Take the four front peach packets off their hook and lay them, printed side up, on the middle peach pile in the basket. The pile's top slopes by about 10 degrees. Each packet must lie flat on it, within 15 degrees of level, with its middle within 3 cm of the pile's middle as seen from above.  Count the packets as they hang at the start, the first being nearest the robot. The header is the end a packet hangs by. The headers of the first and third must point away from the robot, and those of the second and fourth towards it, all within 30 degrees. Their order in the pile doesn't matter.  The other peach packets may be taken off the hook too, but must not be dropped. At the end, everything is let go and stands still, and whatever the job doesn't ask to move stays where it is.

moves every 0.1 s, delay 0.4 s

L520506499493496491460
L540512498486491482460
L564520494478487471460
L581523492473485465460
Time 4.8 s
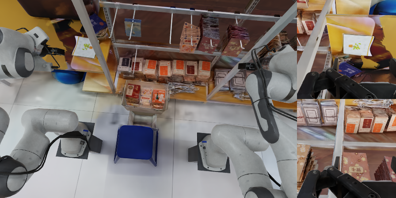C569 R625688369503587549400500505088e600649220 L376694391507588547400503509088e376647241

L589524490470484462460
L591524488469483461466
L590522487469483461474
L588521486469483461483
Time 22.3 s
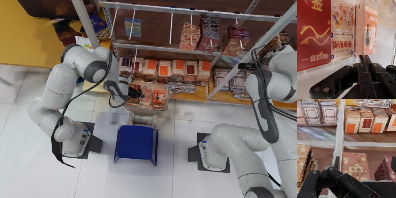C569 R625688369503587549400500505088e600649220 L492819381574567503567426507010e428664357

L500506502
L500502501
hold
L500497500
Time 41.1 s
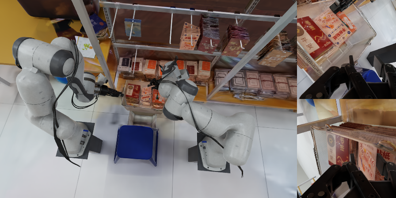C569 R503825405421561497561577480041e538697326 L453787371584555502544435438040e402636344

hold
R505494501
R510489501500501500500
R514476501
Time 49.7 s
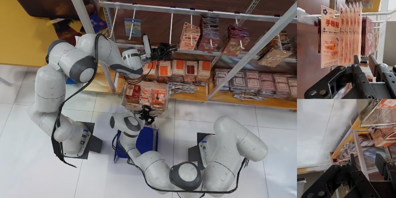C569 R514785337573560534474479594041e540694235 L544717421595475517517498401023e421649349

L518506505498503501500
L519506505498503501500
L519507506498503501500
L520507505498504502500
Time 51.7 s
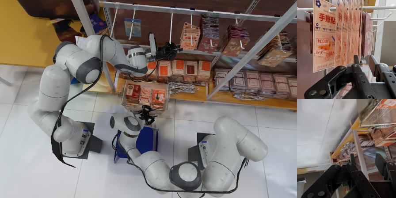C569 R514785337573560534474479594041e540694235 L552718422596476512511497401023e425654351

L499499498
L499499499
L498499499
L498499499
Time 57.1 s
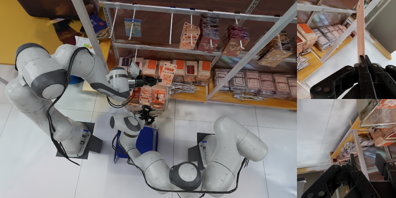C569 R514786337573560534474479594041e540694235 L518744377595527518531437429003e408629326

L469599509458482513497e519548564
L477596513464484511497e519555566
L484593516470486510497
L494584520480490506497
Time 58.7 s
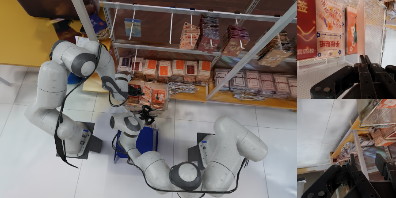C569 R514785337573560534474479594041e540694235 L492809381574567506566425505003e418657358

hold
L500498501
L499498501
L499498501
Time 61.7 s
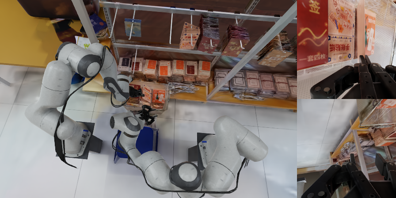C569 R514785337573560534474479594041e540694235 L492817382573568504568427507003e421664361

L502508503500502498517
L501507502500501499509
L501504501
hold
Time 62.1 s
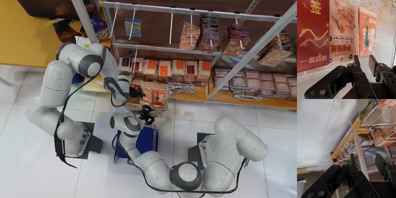C569 R514785337573560534474479594041e540694235 L492818382573568504568427507027e421665362

hold
L500497500
L500497499
L500497499
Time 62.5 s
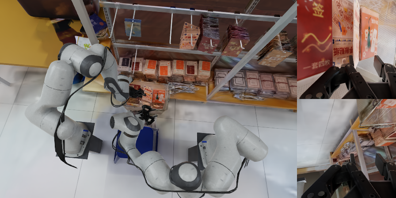C569 R514785337573560534474479594041e540694235 L492821383574567503567426506041e421667363

L500497499
L500497499
L500497499
L500497499
L500497499
L500497499
L499498499
L499498499
L498499498
L498499498
hold
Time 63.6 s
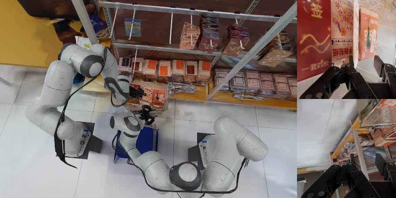C569 R514785337573560534474479594041e540694235 L492821383574567503567426506041e422667363

hold
hold
hold
hold
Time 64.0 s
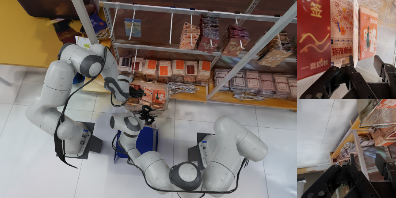C569 R514785337573560534474479594041e540694235 L492820383574567503567426506041e421667363

L495494500
L489488499
L486471497
L484455495
L481441488502502500500
L476433481503504501500
L459439473510510500500
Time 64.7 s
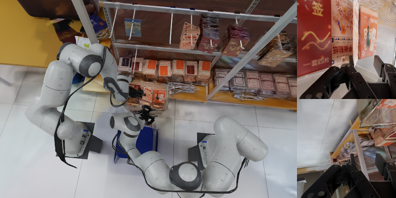C569 R514785337573560534474479594041e540694235 L491819382574567503567426506041e420665362

L444447468517516499500
R500485517499500496483 L433459470525522496500
R500469533499499491483 L429467474530525492500
R506451554499499484486 L428470483536528489500
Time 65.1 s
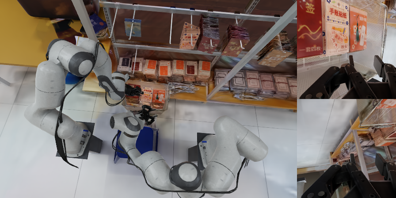C569 R514785337573560534474479594041e540694235 L486805380574567504567426503041e415653357

R510441568498500480500 L430470491540530488500
R514437575498502478500 L452476497531522490500
R516436578497502477500 L475482500520513493500
R516436577498502477500 L495489501511507496500
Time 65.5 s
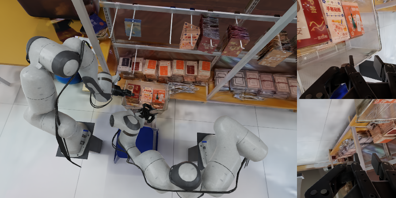C569 R515780341575556534473479594026e538694237 L468794372577564502562427473041e405640348

R515436575498502476500 L505493500506505498500
R514436574498502477500 L506495501504504499500
R513436574498502477500 L505496500503503499500
R514436576499503478500 L504497501502502499500
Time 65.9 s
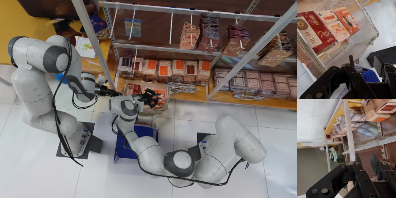C569 R520763359584543532471485595023e532694247 L452789371582556503548432444041e396637347

R515435577500504479500e489505571 L502498501
R516442575500505482500e493503573
R517449573499505485500
R514463565499504489500 L499501502
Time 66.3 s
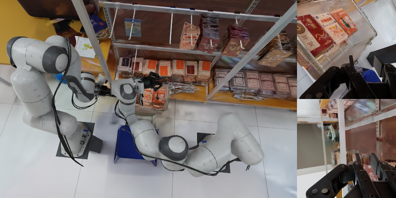C569 R529741383593522528472494596023e527697265 L452788371583555503545434440041e396636346

R510474557499503492500 L499501502
R511486551499502494500
R514492548498502495500e508502553
R509495535498502496500e507500539
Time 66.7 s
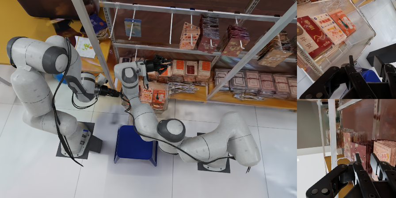C569 R537725404597506523477497597023e525698283 L453787371584555502545435439041e396636346

R504497523498501497500
R498498513
R494498506
R493499504
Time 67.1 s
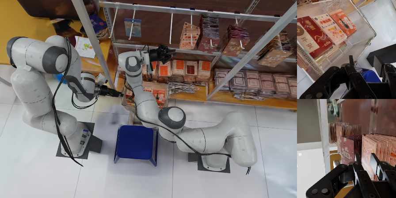C569 R542720416598502520480498598023e526699296 L453787371584555503545435439041e396636346

R495499505
R498499505
R500499505
R502499504
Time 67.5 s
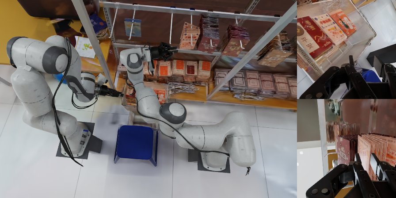C569 R544720421598501518482498598023e527699302 L453787371584555503545435439041e396636346

R501500502
hold
hold
R499500498
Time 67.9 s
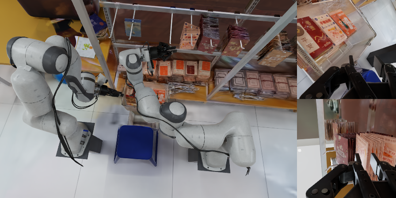C569 R543720421598499519481500598023e527700303 L453787371584555503545435439041e396636346

hold
hold
hold
hold
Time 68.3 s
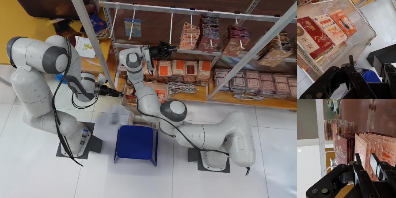C569 R543719422598500519481500598023e528699304 L453787371584555503545435439041e396636346

hold
hold
hold
hold
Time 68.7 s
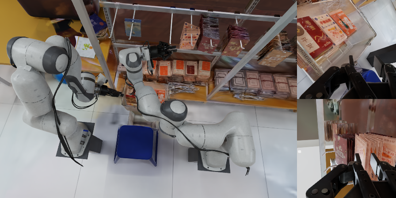C569 R543719422598501519481501598023e528699304 L453787371584555503545435439041e396636346

R509500501
R516500503501501499500
R517500504
R514500505
R510500506e500489496
R507499506501497501500e500487496
R505501505501497502500
R505502505501497503500
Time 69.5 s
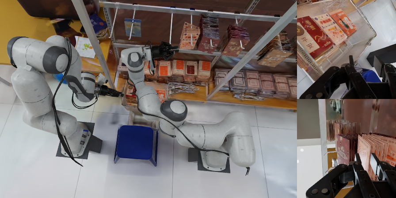C569 R547720422599499516484501599023e528698304 L453787371584555503545434439041e396636346

R504502505501497503500
R503502506502497503500
R503502506502498502500
R504502506502499502500
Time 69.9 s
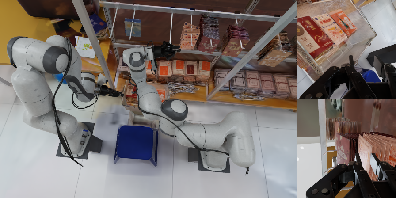C569 R549719422599498516484502599023e528697303 L453787371584555503545434439041e396636346

R506502506502501502500
R508502506502502502500e503493511
R510502506502503502500e504494513
R511502505502504502500
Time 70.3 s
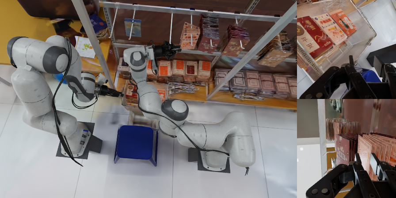C569 R550719422599499517483502599023e528696303 L453787371584555503545434439041e396636346

R507501504502503502500
R503501503502502502500
R499501503
R498501503
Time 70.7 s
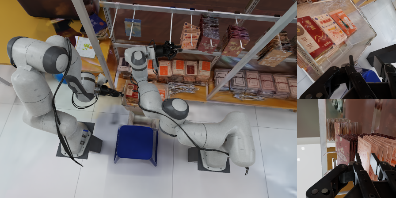C569 R552719423599499515485502599023e528695304 L453787371584555503545434439041e396636346

R498501503
R499501503
R499500503
R500500503
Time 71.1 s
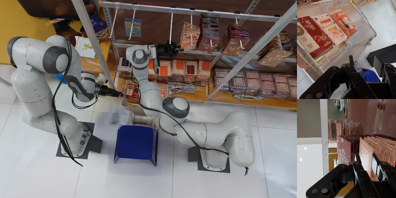C569 R554719423599499513487502599023e528695305 L453787371584555503545434439041e396636346

R500500502
hold
hold
hold
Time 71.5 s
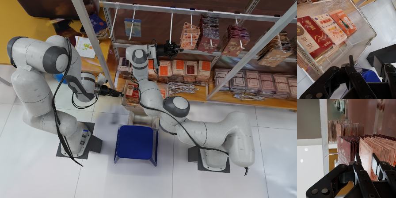C569 R554719423599500513487500599023e529695306 L453787371584555503545434439041e396636346

hold
hold
hold
R500500499500500499477
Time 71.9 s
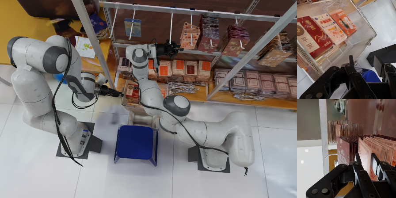C569 R554719424599500512488500599023e529694307 L453787371584555503545434439041e396636346

R500500499500500500477
R500500499500500500480
R500500500500500500490
hold
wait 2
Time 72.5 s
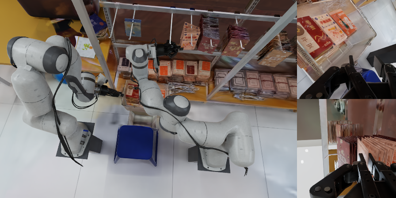C569 R554720424599500512488500599011e529694307 L453787371584555503545434439041e396636346

hold
hold
hold
hold
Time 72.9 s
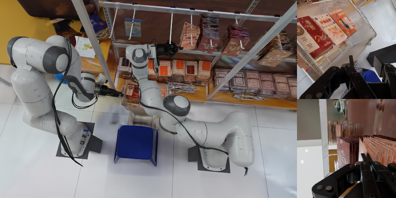C569 R554720424599500512488500599003e529694307 L453787371584555503545434439041e396636346

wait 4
R502499490498502500498
R504498480496504500498
R503498470494505501498
R501499463492505501498
R500500459490505502498
R500501457489505503498
R502501458487505504498
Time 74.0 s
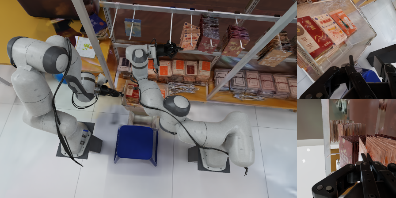C569 R554719422599500511489500599003e529694307 L453787371584555503545434439041e396636346

R504501460485505504498
R505499462483504505498e499479473
R505496464483503505498e501478472
R504492466483502504498
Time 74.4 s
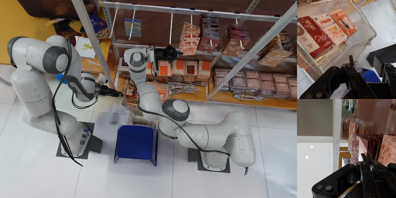C569 R552718411600499506495506600003e527692300 L453787371584555503545434439041e396636346

R504488467483501504498
R505484468485501503498
R507480468488501502498
R504479460491501502497
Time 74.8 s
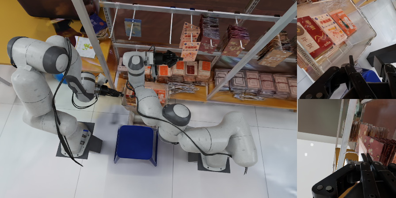C569 R551717401600502502498519598003e527688293 L453787371584555503545434439041e396636346

R501479453493500503498
R488505451496498513498
R477531452498497522498e511475459
R469559454500498532498e512477462
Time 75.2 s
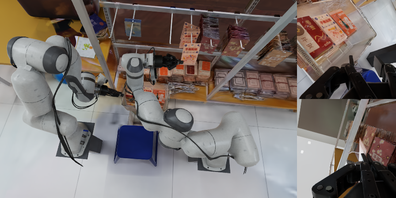C569 R550713392600504501498530595003e527683286 L453787371584555503545434439041e396636346

R465574458502498536498
R459581466504500539498
R455583470505502542498
R452578476505510542498
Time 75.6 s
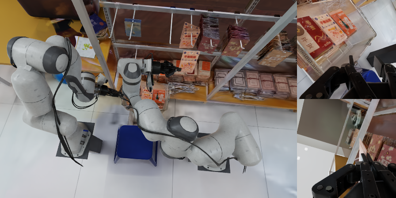C569 R545715378599516501493532594003e529677276 L453787371584555503545434439041e396636346

R450573481504517542498e507481503
R454565487502525539498e503484519
R457558494500531537498
R463551501497535533498
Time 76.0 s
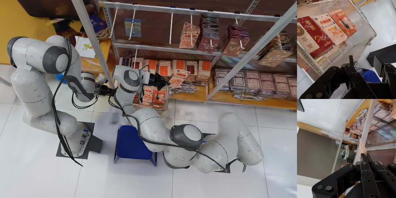C569 R530739368586551503482524596003e531673268 L453787371584555503545434439041e396636346

R466545505496538531498
R468539508494540528498
R468534508493542527498
R470530508492543525498
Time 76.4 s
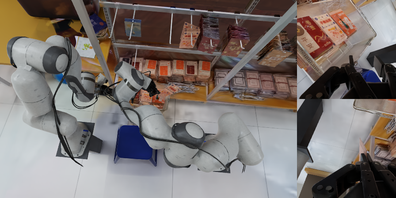C569 R516759362561578489497517599003e532671271 L453787371584555503545434439041e396636346

R471527508492543523498e505491536
R473525509492543522498e506492532
R474525511492544521498
R476526513492544520498
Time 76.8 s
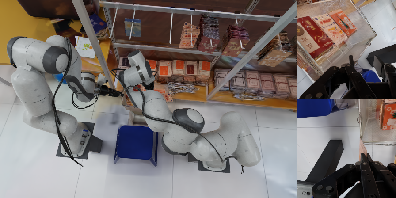C569 R508771364529589466529526592003e531670283 L453787371584555503545434439041e396636346

R478526516491544519498
R481526520492544519498
R483525524492545518497
R487526531493545517497
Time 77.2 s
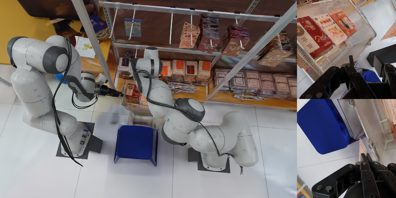C569 R500780366492588453555543571003e532669293 L453787371584555503545434439041e396636346

R491527536493546517497
R504530551494545514497
R516533565495545511497
R529538577496542508497
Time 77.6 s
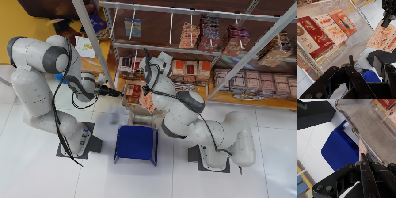C569 R493788371456578456569561540003e533670301 L453787371584555503545434439041e396636346

R537544584496539505497
R534552571497530503497e503545539
R526559557498522501497e502552535
R515548536499513499497
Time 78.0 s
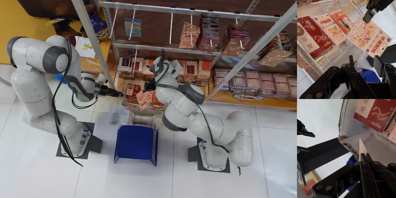C569 R492797384429566476567574506003e535673309 L453787371584555503545434439041e396636346

R508535521499508498497
R504521514500505497497
R504512512501504497497
R506508512501504497497
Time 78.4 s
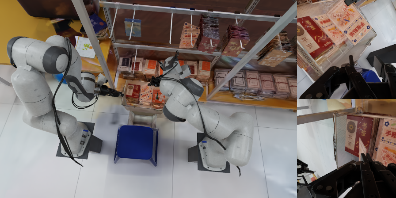C569 R501808401420560496560578485003e537682321 L453787371584555503545434439041e396636346

R509508512501504497497
R509508509501503497497
R507507507501502498498
R504505504
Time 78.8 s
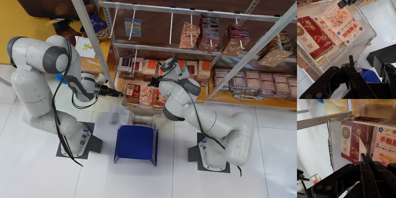C569 R500813403420560497560578483003e537687323 L453787371584555503545434439041e396636346

R502502503
hold
hold
R500498500
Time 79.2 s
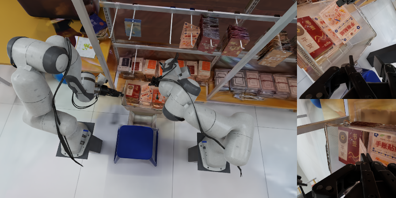C569 R502814405421562500561577481003e537688323 L453787371584555503545434439041e396636346

hold
hold
hold
hold
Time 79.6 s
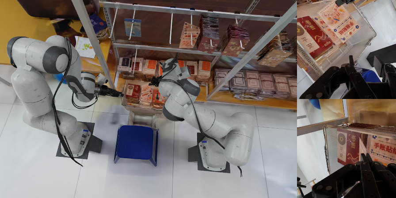C569 R502815406422562500561577481003e537689323 L453787371584555503545434439041e396636346

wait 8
R500509498
R501520497
R501525497
R500527499
R499525502
R498522505
R497516506
R497511506
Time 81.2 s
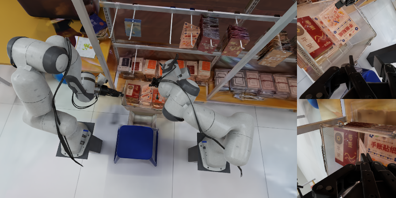C569 R503818404422563499562576480003e537690323 L453787371584555503545434439041e396636346

R498507506503500501538
R498504506503500501538
R498504505502500501534
R499504505502500501525
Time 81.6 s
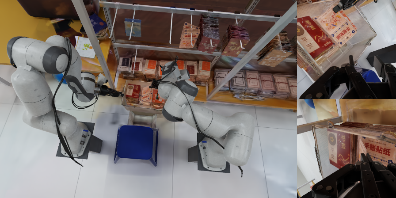C569 R503823404422563499562576480003e537694324 L453787371584555503545434439041e396636346

R499504505502500501516
R499504505502500501507
R498504504
R499504503
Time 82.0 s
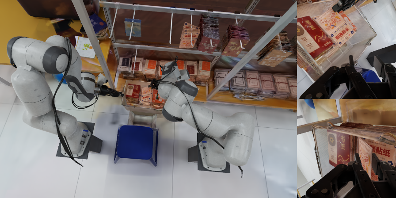C569 R503823404422563499562576480029e537694324 L453787371584555503545434439041e396636346

R499503502
R500502501
hold
hold
